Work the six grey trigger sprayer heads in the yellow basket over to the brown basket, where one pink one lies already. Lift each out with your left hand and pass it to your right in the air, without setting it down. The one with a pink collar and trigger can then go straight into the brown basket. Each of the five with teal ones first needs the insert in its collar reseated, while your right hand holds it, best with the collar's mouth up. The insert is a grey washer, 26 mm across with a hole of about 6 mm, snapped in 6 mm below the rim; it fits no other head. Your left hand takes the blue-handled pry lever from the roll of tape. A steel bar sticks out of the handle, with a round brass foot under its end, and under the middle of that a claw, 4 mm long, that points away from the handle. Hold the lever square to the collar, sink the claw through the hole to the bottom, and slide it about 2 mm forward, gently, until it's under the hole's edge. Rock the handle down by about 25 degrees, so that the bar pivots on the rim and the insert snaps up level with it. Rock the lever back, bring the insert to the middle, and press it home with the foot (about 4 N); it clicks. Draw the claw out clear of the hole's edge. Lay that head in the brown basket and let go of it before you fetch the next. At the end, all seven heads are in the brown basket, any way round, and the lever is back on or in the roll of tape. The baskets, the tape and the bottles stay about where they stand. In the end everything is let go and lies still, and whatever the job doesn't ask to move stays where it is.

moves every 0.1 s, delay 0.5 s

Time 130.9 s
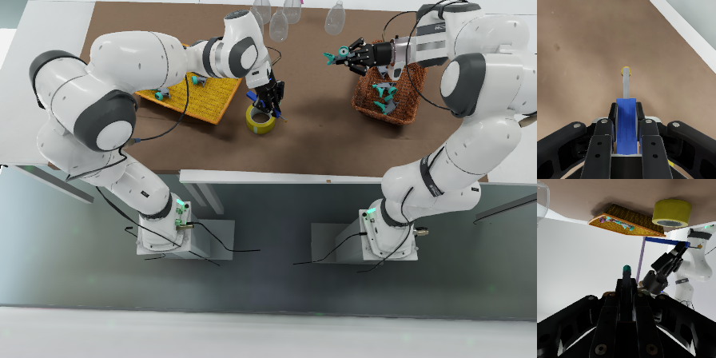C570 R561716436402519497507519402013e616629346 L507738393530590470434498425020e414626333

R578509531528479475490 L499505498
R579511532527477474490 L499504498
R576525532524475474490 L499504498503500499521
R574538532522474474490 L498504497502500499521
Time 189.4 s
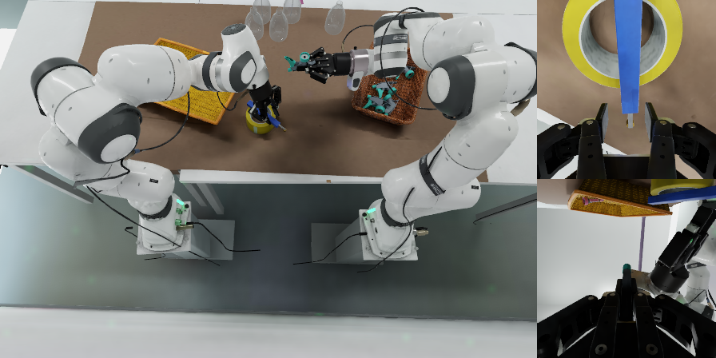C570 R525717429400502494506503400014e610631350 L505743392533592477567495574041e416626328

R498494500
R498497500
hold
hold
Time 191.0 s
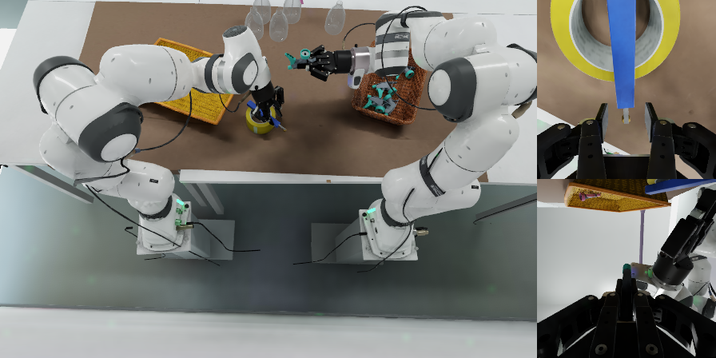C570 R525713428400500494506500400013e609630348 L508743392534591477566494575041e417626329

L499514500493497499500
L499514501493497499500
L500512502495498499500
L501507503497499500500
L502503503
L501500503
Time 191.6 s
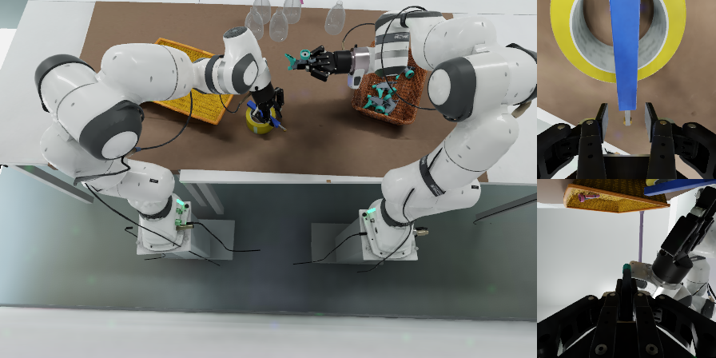C570 R525714428400501493507499400013e610631349 L508745391535590475566496575041e417626330

L500500503
L499500503
L499500502
L499500502
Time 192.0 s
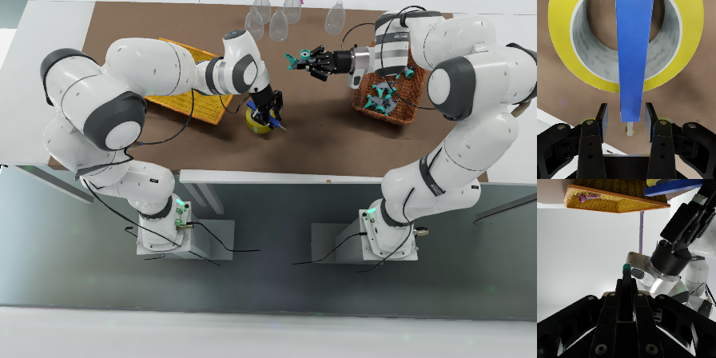C570 R525714428400501493507499400013e610631349 L507749391535589471565499576041e417627334

hold
L499501501500500500460
L499501500500500500460
L500501500500500500461
L500501500500500500479
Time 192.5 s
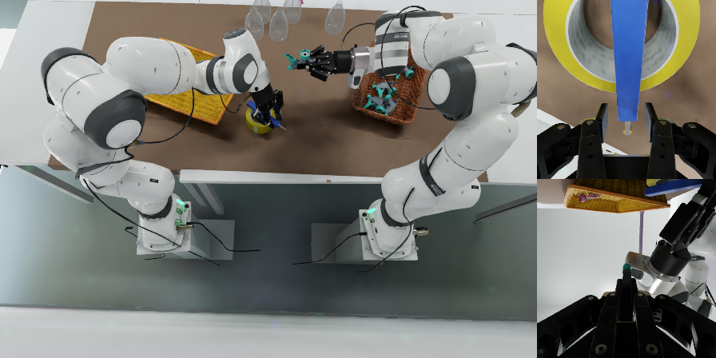C570 R525714428400501493507499400013e610631349 L508748391536589471564499576041e418627335

L500501500500500500481
L500501500500500500481
L500492500500500500481
L500484500
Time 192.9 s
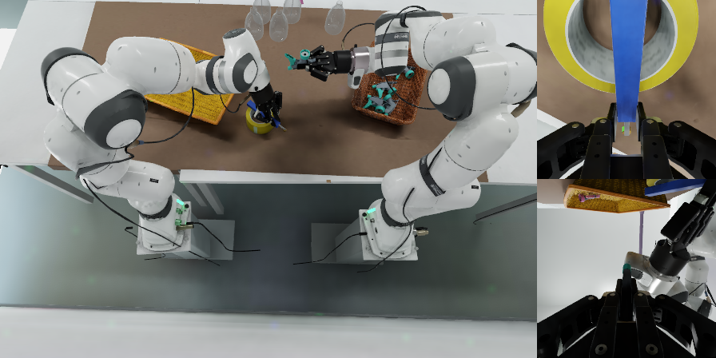C570 R525714428400501493507499400013e610631349 L508748392536589471564499577021e418627335

L501463505
L502443509
L502424516
L501412520500499502490
L500408523500499502490
L501409524499499502490
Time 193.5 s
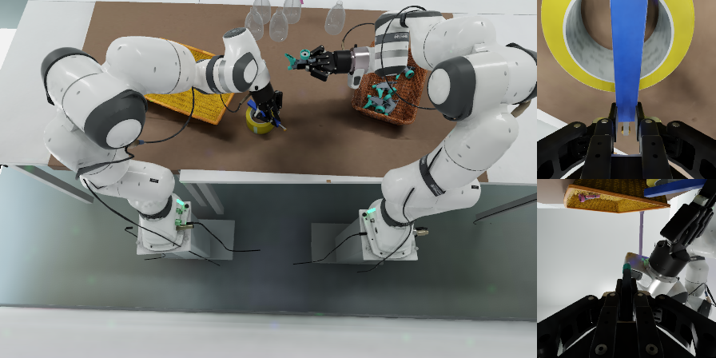C570 R525714428400501493507499400013e610631349 L508747392536588471564499577020e417627335

L503415530499500501490
L506420536
L512435549498500501490
L518450561497500501490
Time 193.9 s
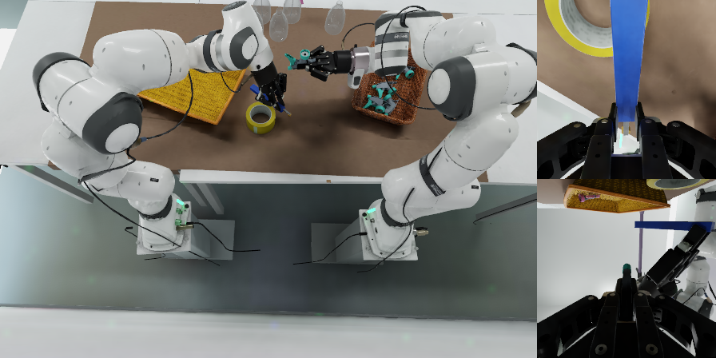C570 R525714428400501493507499400013e610631349 L511727398538587469565498576020e416626332

L523473567495500501490
L525491569495500500490
L524505557495501500490
L522512542496501501490
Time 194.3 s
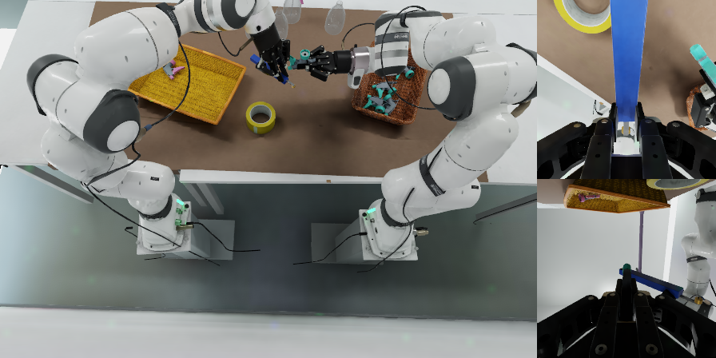C570 R525714428400501493507499400013e610631349 L513701408539587471564497576020e415626334

L516511522497501502490
L511507508
L505499499
L501493495501499503490
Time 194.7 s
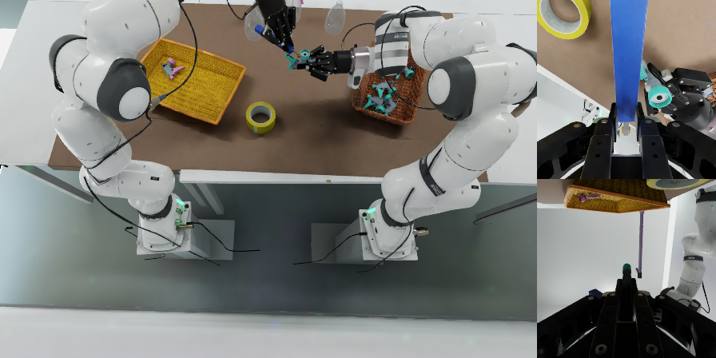C570 R525714428400501493507499400013e610631349 L517693427540587470564497577020e417631351

L500491494501499503490
L499491494501499503490
L499492494501499503490
L499492494501499503490
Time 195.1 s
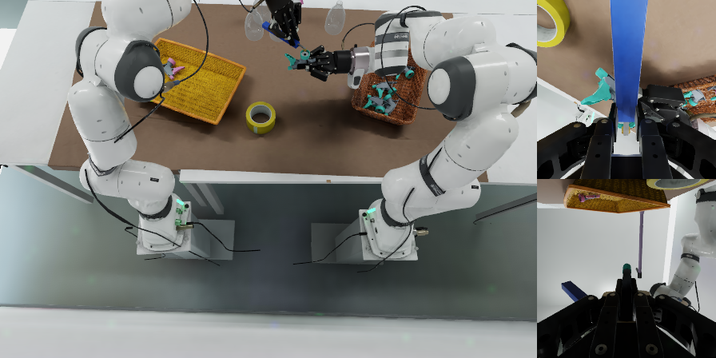C570 R525714428400501493507499400013e610631349 L522699437541585467565499576020e420639365

L498492494501500503490
L498494495
L497497497
L498500499
L498502501
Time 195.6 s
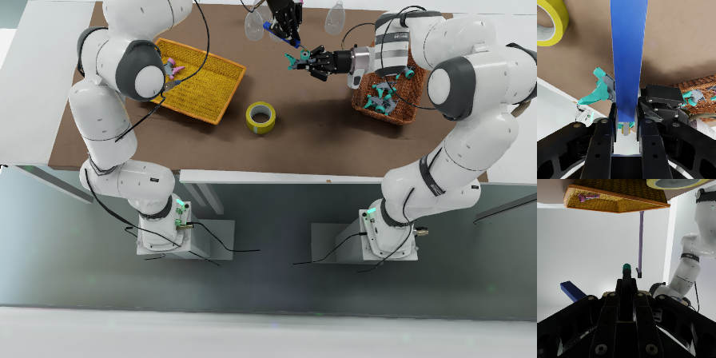C570 R525714428400500493507499400013e610631349 L523699437541585467565499576020e420639366

L499503501
L500503500
L501502499
L501502499
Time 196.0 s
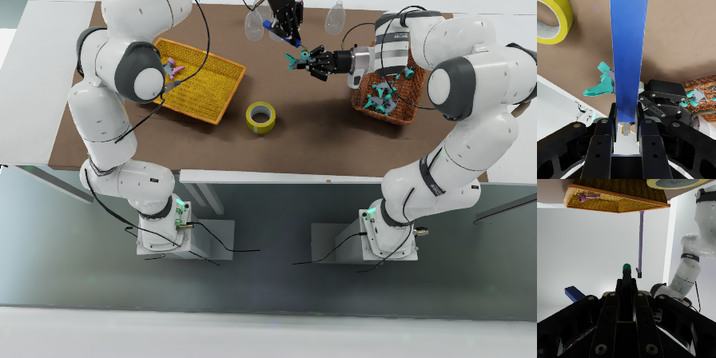C570 R525714428400500493507499400013e610631349 L522697435539586468565499576020e421638364

L501502499
hold
hold
hold
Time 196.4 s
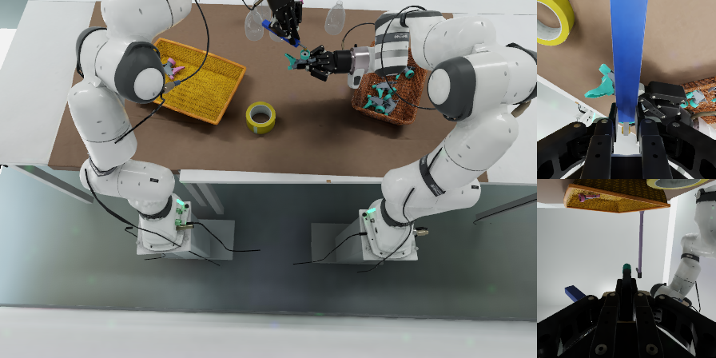C570 R525714428400500493507499400013e610631349 L522697435539586468564500576020e421638364

hold
hold
L500502501
L500504500500499499490
L500506501
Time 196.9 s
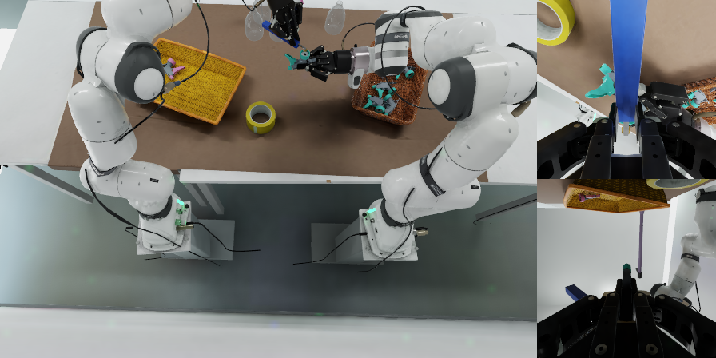C570 R525714428400500493507499400013e610631349 L522697435539586467565500576020e421638364

L501507502
L501507502
L502506502
L502504502
L502502502
L502500502
L502500502
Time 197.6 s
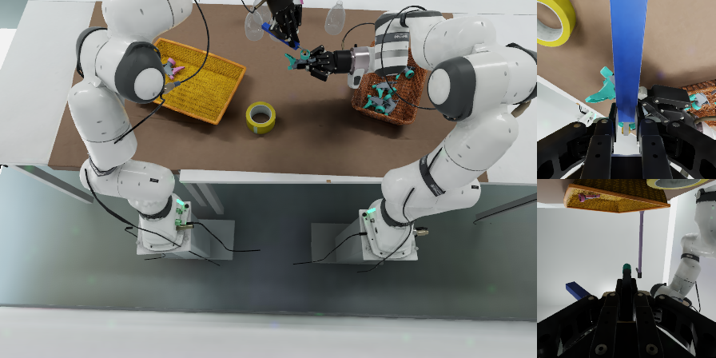C570 R525714428400500493507499400013e610631349 L522699435538586467564501577020e421638364

L501499502
L501499501
hold
hold
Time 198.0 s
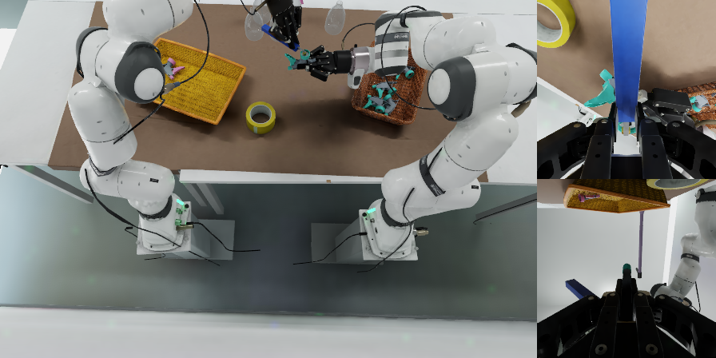C570 R525714428400501493507499400013e610631349 L522700435538586467564501577020e421638364

hold
hold
L500499499
L500500498499500498490
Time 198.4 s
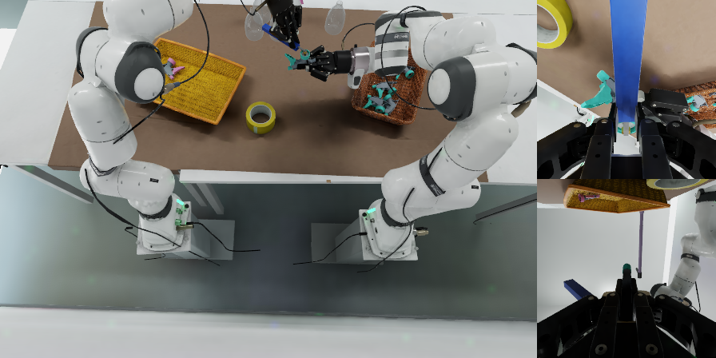C570 R525714428400501493507499400013e610631349 L522701436539586468564500577020e421638364

hold
hold
L500502499
L500504498
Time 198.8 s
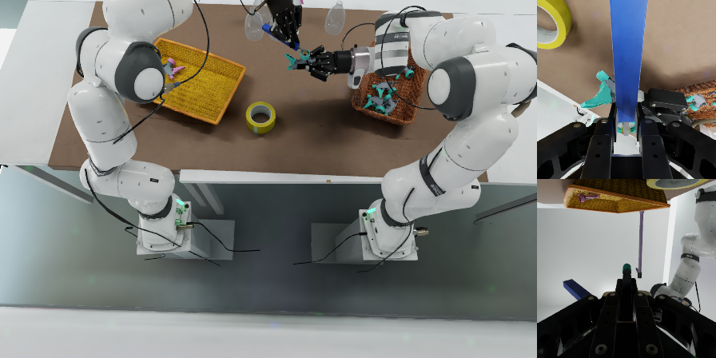C570 R525714428400501493507499400013e610631349 L522701436539586468564500577020e420638364

L500503498
L500502498
L500501498
hold
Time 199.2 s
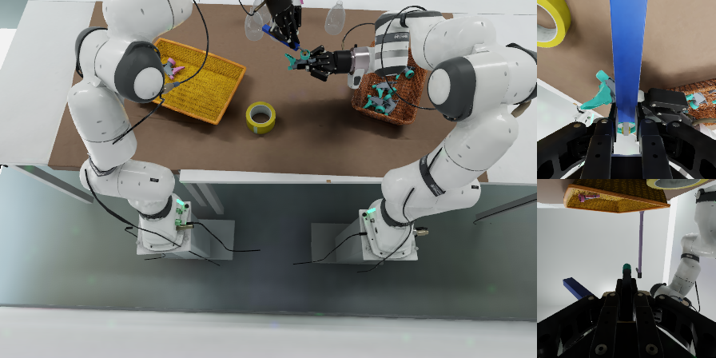C570 R525714428400501493507499400013e610631349 L522701436540585467564499577020e420638365

hold
hold
hold
hold
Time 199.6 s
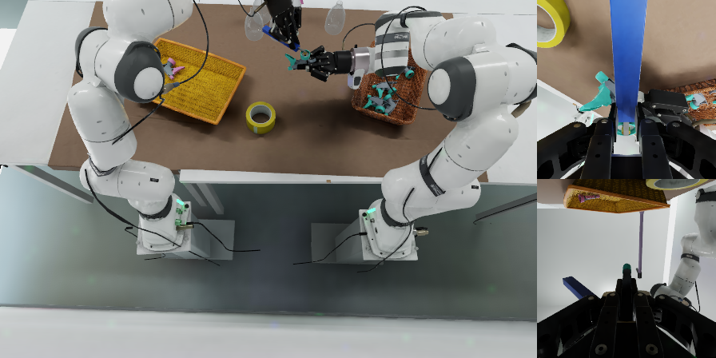C570 R525714428400501493507499400013e610631349 L522702436541585467564499577020e420638365

hold
hold
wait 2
L501498500
L502497499501500501490
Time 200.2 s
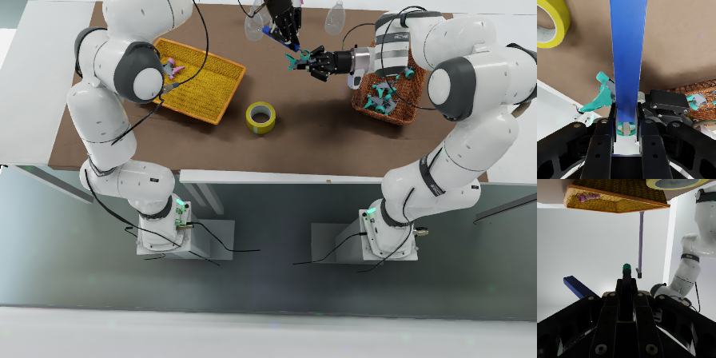C570 R525714428400501493507500400013e610631349 L522702435541585467564499577020e420638364

L501497499
L501498500
hold
hold
L500500501
L500501501
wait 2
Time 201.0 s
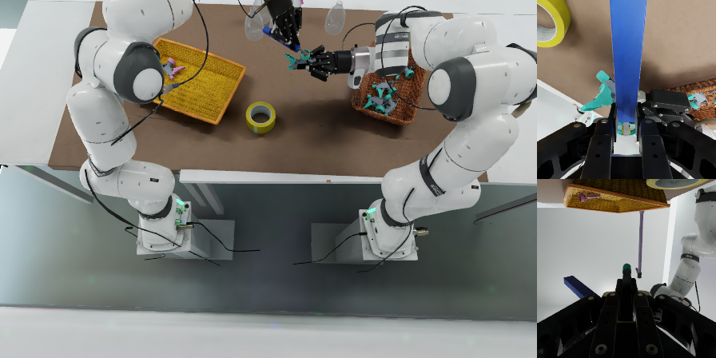C570 R525714428400501493507500400013e610631349 L522702435540585467564499577020e420638364

hold
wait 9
L499500501
L498500501501500501490
hold
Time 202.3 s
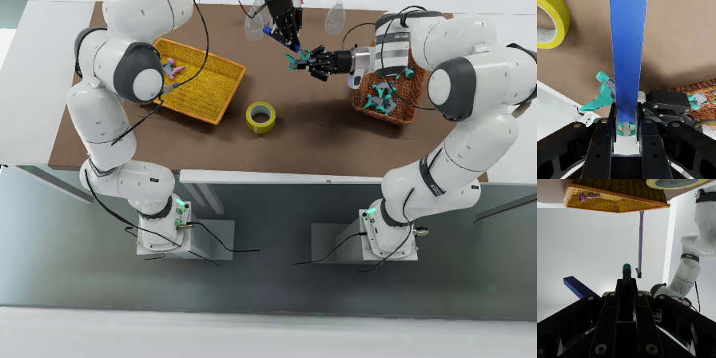C570 R525714428400501493507500400013e610631349 L522702435540586468565499576020e420638364

hold
L501500499
L503499497
L503499497
